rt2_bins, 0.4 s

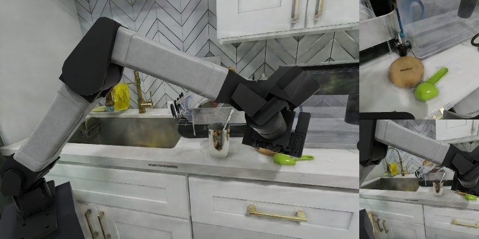R 519 -284 302, 82 20 -54, 23 -97 -1, 74. Camera 99 -477 543, 54 78 -32, 80 -59 -8

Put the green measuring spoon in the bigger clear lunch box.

0 133 125 122 128 132 131 1
